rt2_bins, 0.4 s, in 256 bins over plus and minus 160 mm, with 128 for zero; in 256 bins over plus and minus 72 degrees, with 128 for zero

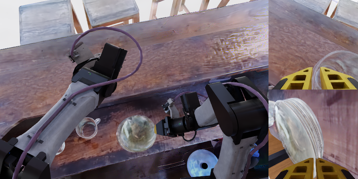R 216 -86 55, 1 74 -67, 0 -67 -74, 2. L 392 131 279, 63 33 -71, 58 -81 14, 9. Camera 50 17 940, 36 -3 -93, -8 -100 0

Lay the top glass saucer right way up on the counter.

0 129 129 147 127 128 128 255 128 128 128 128 128 128 255
